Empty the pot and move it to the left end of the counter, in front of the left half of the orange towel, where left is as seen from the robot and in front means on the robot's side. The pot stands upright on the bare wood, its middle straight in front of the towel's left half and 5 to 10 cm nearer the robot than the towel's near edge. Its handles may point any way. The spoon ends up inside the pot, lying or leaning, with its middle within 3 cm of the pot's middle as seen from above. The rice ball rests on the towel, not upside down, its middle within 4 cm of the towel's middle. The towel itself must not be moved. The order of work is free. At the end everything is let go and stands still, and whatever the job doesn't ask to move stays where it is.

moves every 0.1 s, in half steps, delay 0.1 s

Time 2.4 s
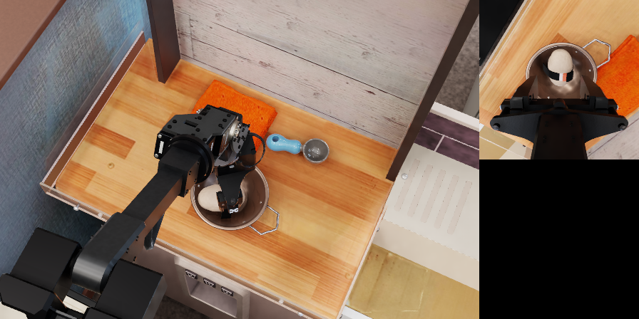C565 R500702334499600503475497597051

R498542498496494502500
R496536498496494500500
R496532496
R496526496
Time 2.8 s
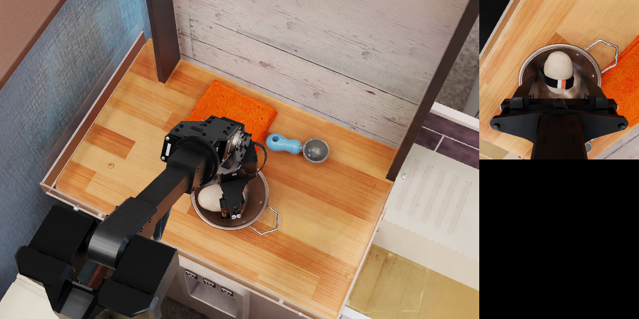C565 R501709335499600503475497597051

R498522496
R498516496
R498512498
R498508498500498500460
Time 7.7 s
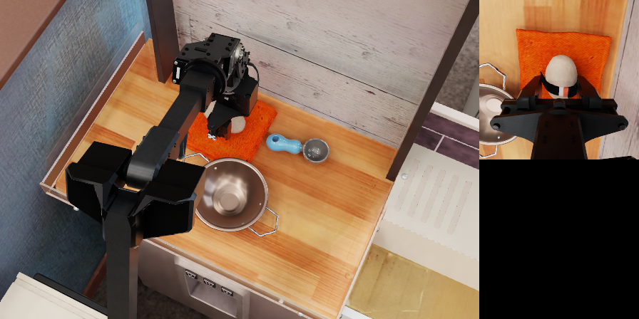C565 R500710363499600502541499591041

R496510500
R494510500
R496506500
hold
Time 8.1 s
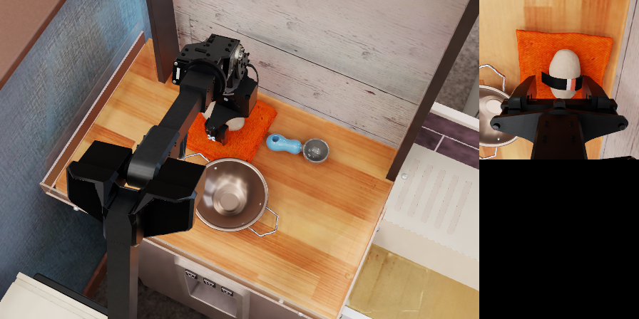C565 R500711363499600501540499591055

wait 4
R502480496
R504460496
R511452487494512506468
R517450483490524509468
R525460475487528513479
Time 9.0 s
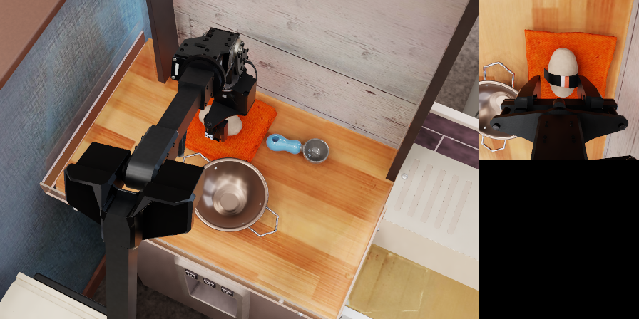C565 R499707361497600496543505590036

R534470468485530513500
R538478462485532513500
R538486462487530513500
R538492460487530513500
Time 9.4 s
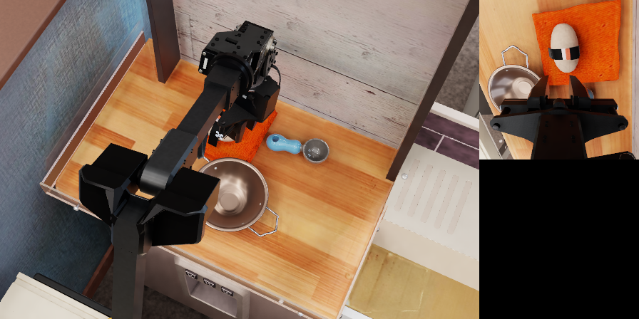C565 R504703355486598487559519579024

R536494462485528513500
R523496473490520509500
R519500479494518508500
R515500479493516510500
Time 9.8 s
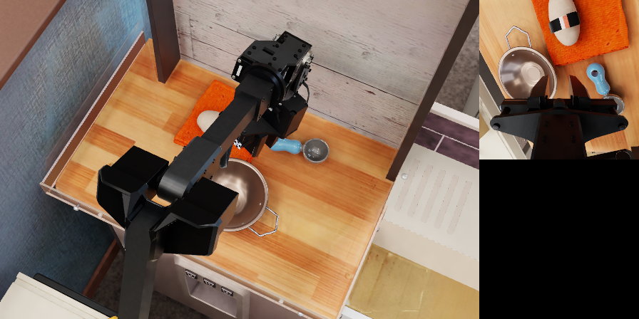C565 R510701350478596483569528567024

R515502477492516510500
R513504479492514508500
R509504484494508506500
R505506486494508506500
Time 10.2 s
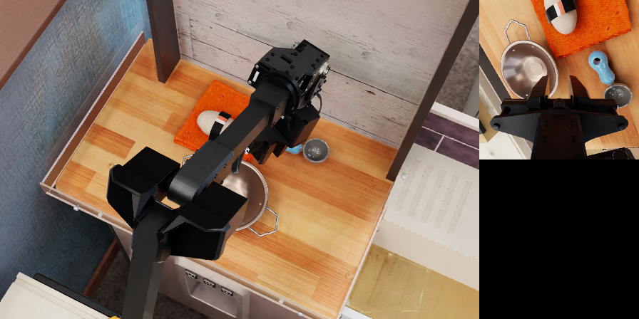C565 R512702347473595482573533560024

R501508486494510506500
R501510484494512508500
R501512484492510508500
R501510488494508506500
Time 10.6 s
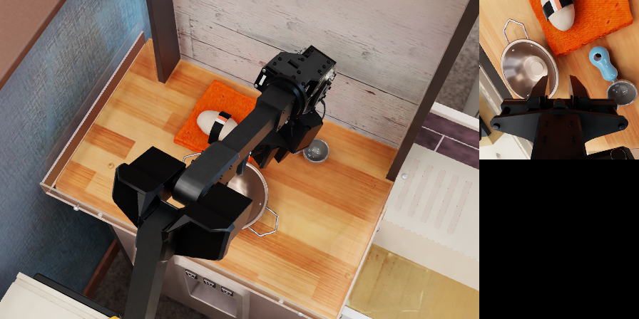C565 R512703346470594482575535556024

R500504492
R500500492
R500500494
R500500492
R498500494
R500500494
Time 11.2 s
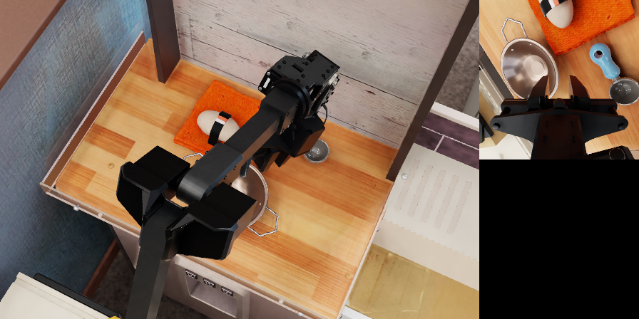C565 R513704345468593481576537553024

hold
hold
hold
hold
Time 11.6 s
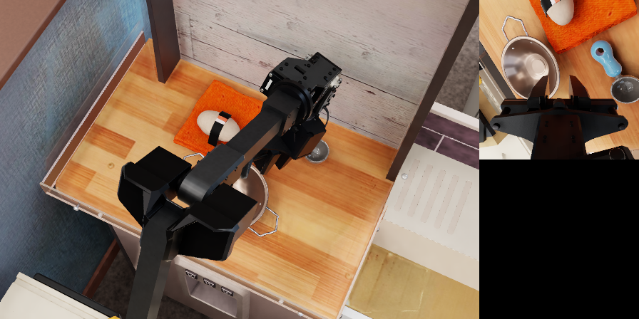C565 R513704345467592480576538552024

hold
R496512498
R490522495
R488528493
R490526497
R490524497
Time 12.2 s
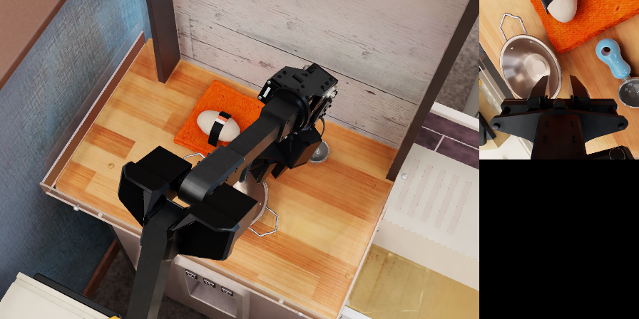C565 R512707343466592479576540551024

R492522498
R492520500
R492518500
R494514502
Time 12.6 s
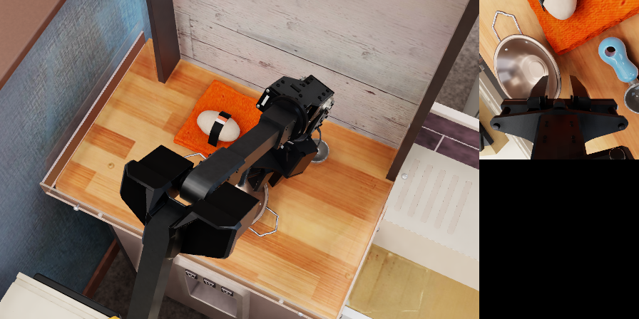C565 R511711341466592480577540550024

R492512504
R496506506502496498476
R496504504502496498476
R496502504502498498489
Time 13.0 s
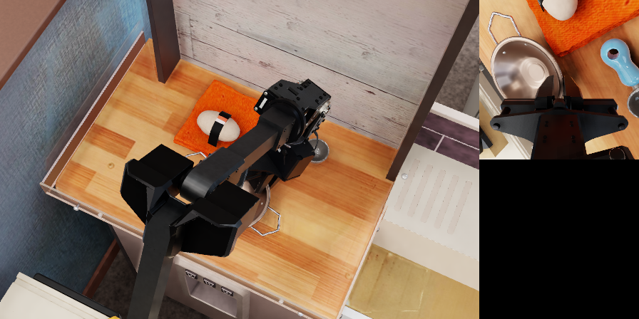C565 R510712341465592480577540549011

R500504504502498498491
R500504504502498498491
R500504504502498498491
R500494504
R498484504
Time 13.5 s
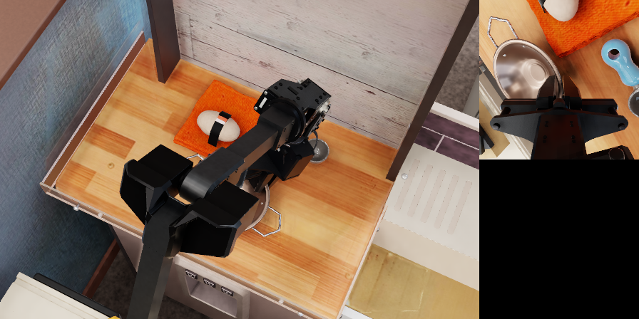C565 R510712341465591480577540549009

R500470502
R500460502
R500450500500500500493
R500444498498500500493
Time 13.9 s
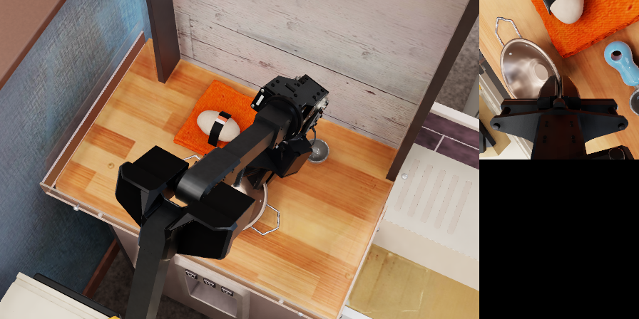C565 R509710341465591479577541550007

R504456502500500500494
R504474502
R502486500
R502488500
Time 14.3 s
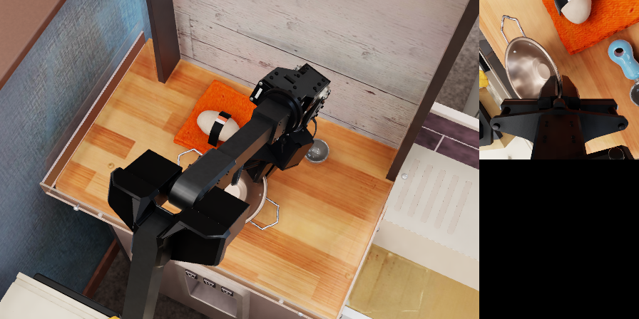C565 R509705341465591479576541551007

R502488500
R502488500
R502490500
R502494500
hold
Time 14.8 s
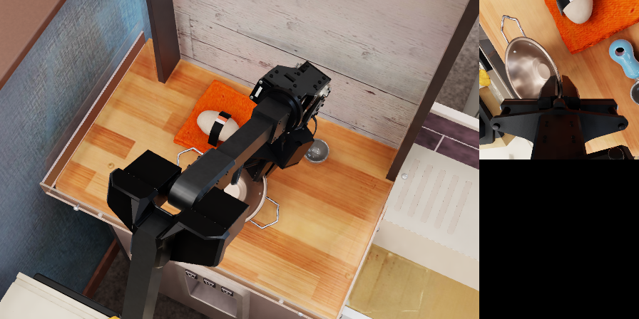C565 R509704341465591479576541551007

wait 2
R482492503500484500494
R460484508502468500494
R443484511500460500494
R435488513500456500494
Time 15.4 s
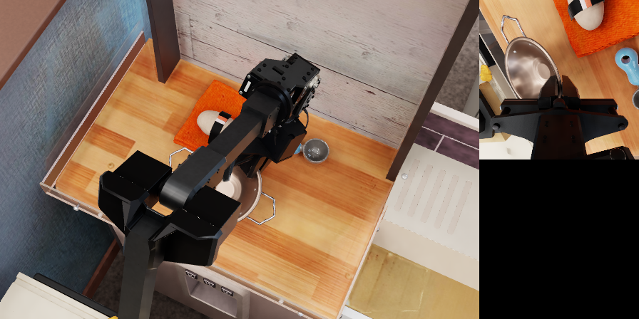C565 R505701342468591476571540558007

R435496511500454500494
R435500511500456500494
R435506509498456500494
R433510509498456502494
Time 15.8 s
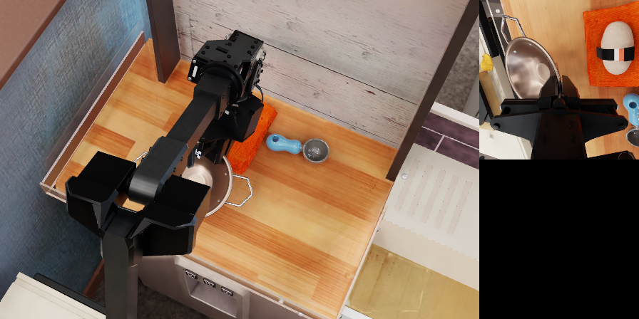C565 R496700345476592470554539575007

R442522505498458502494
R454530504498462500494
R464530500496472500494
R476530499498480502494
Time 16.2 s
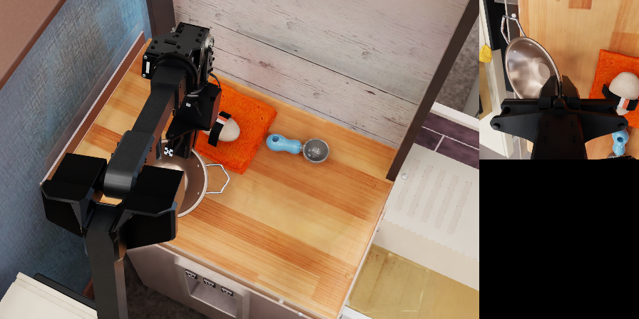C565 R485701346486593465531538587007

R484534497498484502494
R490532495496486500494
R492528496496490500494
R492524498498490500494
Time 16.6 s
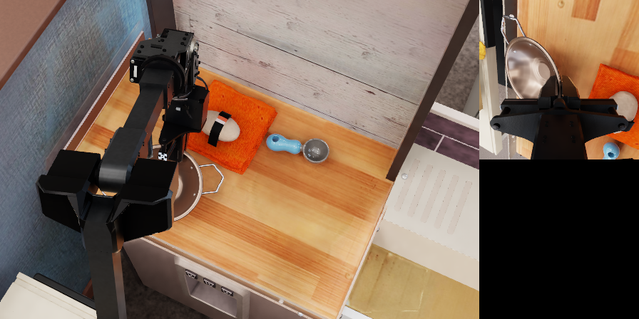C565 R483705346489592464523538590007

R494524498498494500494
R496524496
R496526494
R496520494498498502517
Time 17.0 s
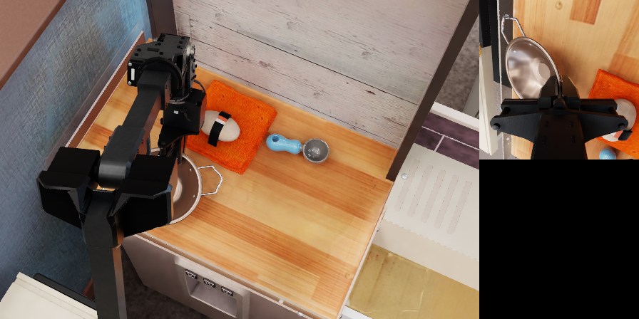C565 R482707347490593463521538590007

R496514494496498502517
R496512496498496502514
R498512496
R496512496
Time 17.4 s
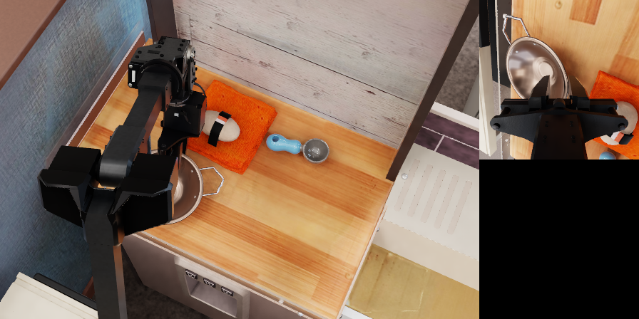C565 R482708346490592463520538590022

R498512496
R496508496
R496506498
R498502500
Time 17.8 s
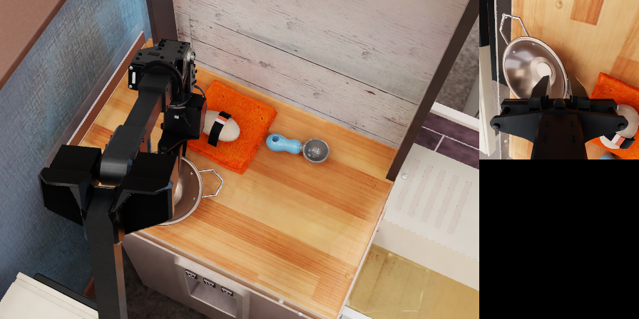C565 R482709346490592462519539590022

hold
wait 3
R502474508502502498500
R503448516
R529448518510502497515
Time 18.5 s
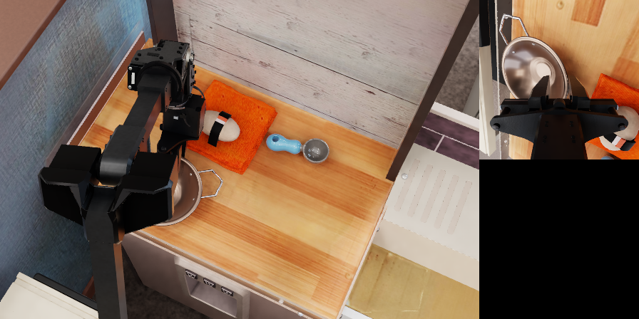C565 R482709346490591461519540590022

R557456521522504495515
R563464515522506493510
R573476516522508493500
R577486516522506493500
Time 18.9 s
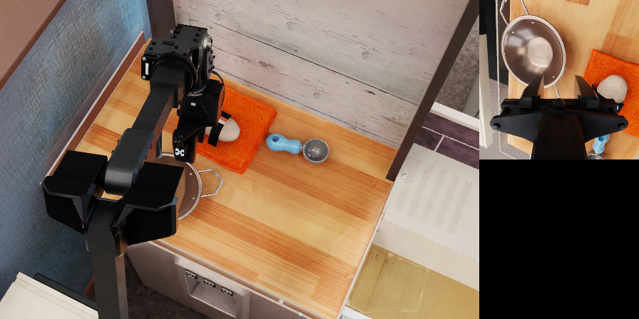C565 R489703348492595470520532593037

R585490516522508493500
R560490511514508495500
R562492511514508495500
R569494514518506495500
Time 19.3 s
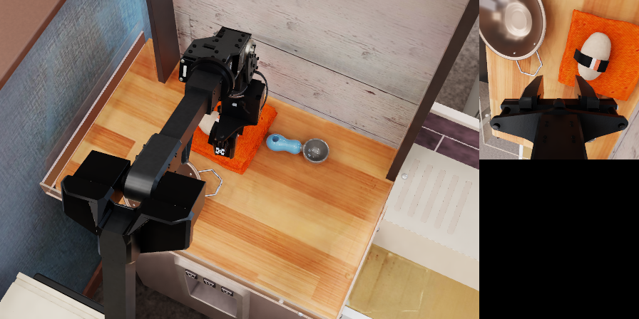C565 R501702351493598481524520595037

R571494514518506495500
R552494507512506495500
R542494506510506497500
R538498508510504497500
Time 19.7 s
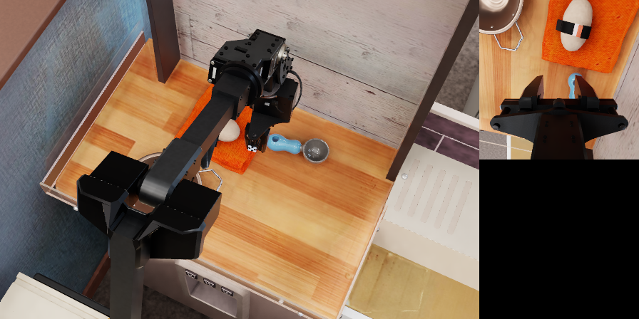C565 R511701353496600491526509596037

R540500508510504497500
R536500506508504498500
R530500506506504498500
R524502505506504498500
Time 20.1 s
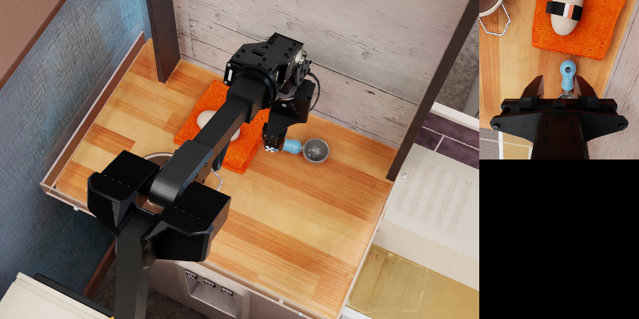C565 R517702354498600496526504596037

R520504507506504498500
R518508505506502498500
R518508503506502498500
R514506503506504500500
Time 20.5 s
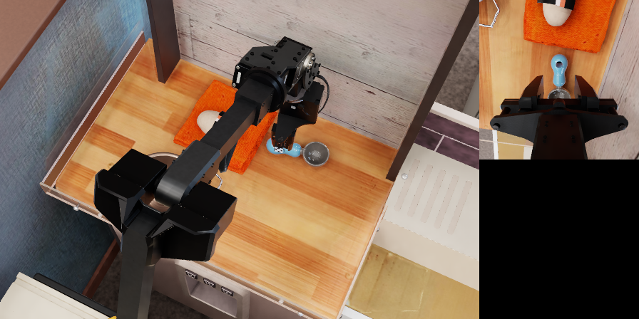C565 R520703355500600500527501596037

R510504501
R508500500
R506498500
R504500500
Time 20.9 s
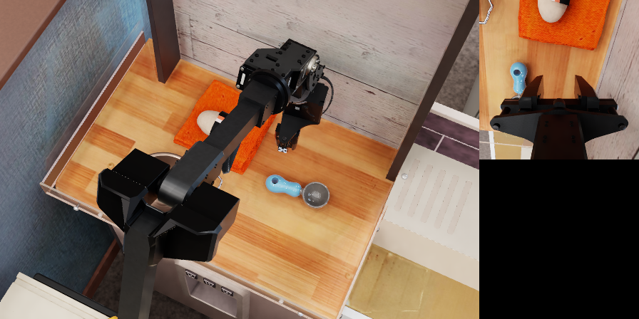C565 R521703355500600501527499596037

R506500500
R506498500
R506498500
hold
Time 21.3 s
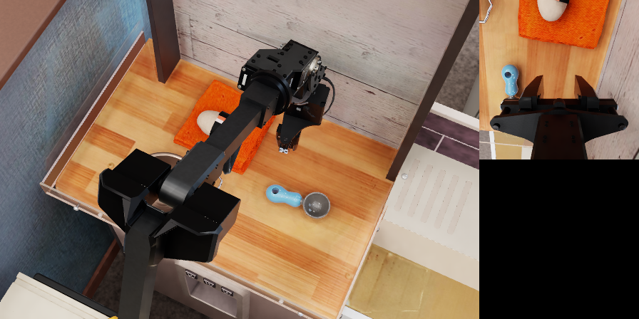C565 R521703355499600501528499596037

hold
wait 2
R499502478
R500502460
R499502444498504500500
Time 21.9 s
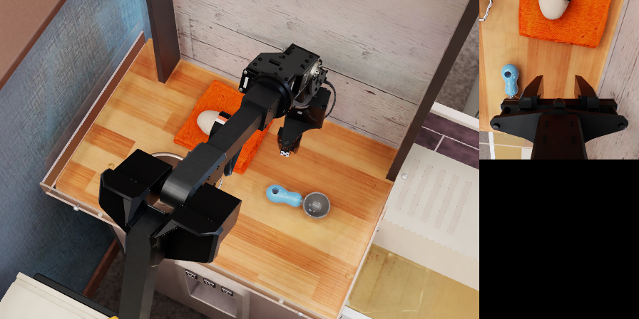C565 R521705353499600501528500596037

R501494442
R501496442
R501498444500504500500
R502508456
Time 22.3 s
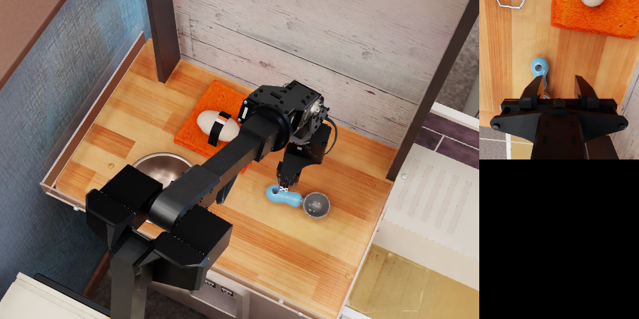C565 R521706343499600500529500596037

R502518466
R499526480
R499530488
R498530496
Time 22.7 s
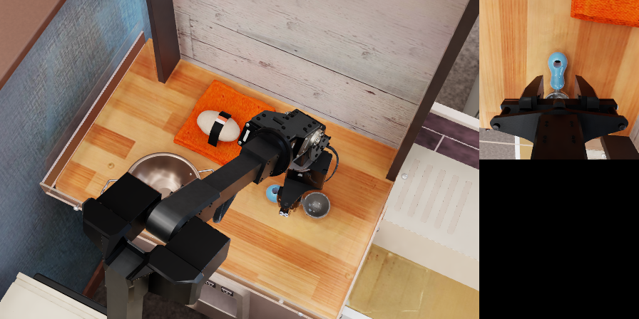C565 R522710337499600501531499595037

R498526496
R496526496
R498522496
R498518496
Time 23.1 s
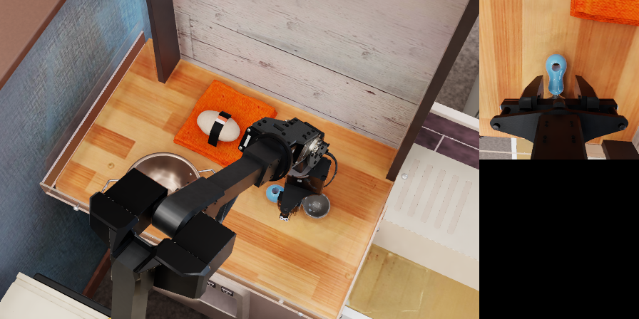C565 R522713337500600502531498595037

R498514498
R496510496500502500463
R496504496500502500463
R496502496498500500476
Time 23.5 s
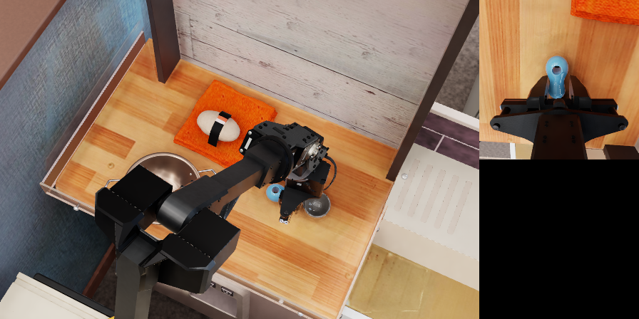C565 R522716337500600502531498595022

R498502498498500502482
R498502496498500502482
R498500498500500500482
R498492498
R498480498
R500466500
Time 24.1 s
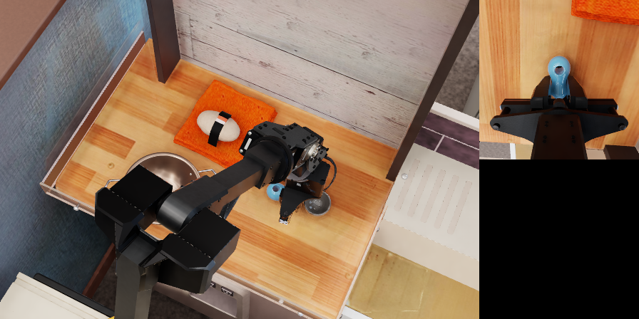C565 R522716337500600502531498595019

R500454500
R502442504
R504438504
R508456508
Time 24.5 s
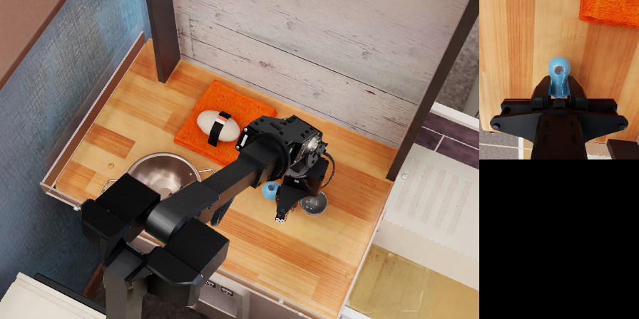C565 R520709335497600499531502595019

R508478506
R506490504
R504492502
R504490504
R504492504
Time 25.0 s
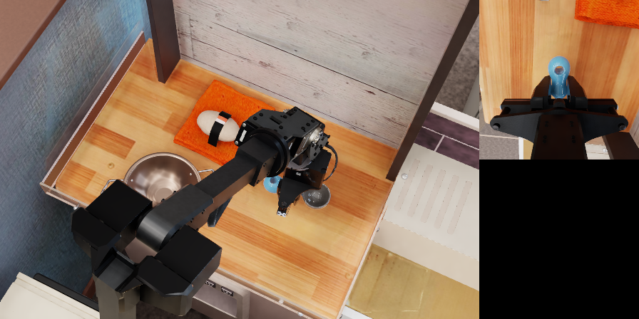C565 R521706335498600500531500595019

R504494502
R502494500
R502496500
hold
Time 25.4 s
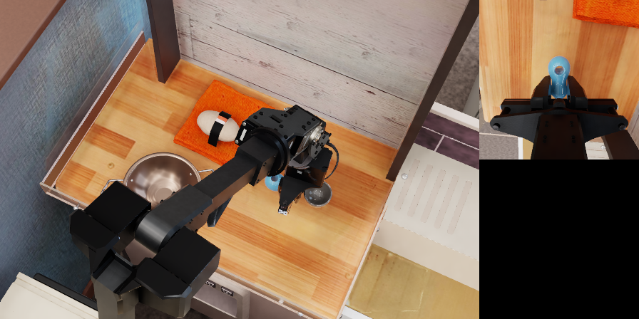C565 R521705336499600501531499595019

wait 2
R476500501
R452498504
R432498505
R416504504
